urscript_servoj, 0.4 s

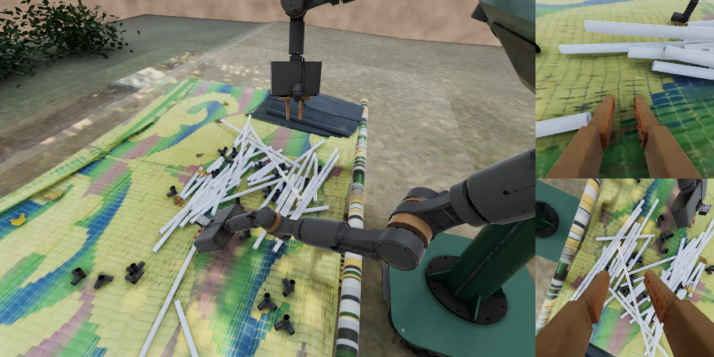R joints 57 128 46 41 -106 -78 68, 505 -64 301, -10 32 -94, 92 39 3, 30. L joints -162 -106 107 -29 66 19 -71, 716 232 15, 78 -8 -62, -10 -100 0, 16. Camera 366 661 668, 22 -73 -64, -96 -29 0
servoj([0.9969, 2.2257, 0.7953, 0.7136, -1.8574, -1.3664, 1.1798]) # right
rq_move(149) # right
servoj([-2.8339, -1.8460, 1.8685, -0.5123, 1.1587, 0.3239, -1.2466]) # left
rq_move(197) # left

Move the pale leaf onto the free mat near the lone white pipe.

servoj([-2.8539, -1.8393, 1.8773, -0.4518, 1.2635, 0.3052, -1.3690]) # left
rq_move(205) # left
